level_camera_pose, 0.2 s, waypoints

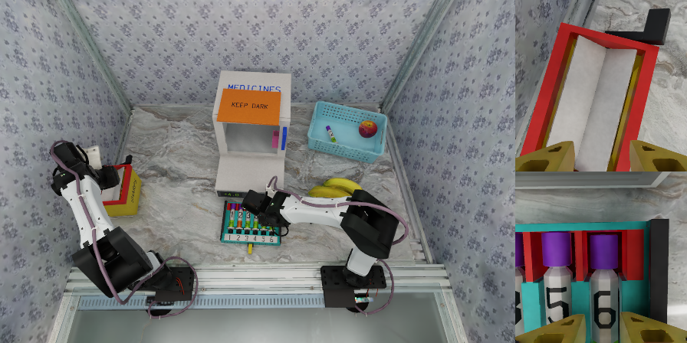R 48 931 357, 1 94 33, 100 1 -5, 18. L -478 782 428, -19 85 50, 94 0 35, 29. Camera 978, 0 86 50, 100 0 0
R512733339501594533600501495018 L380695357481585550594500535029

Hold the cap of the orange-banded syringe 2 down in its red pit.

R512730338501594533600501495018 L380695357482585550594500534028
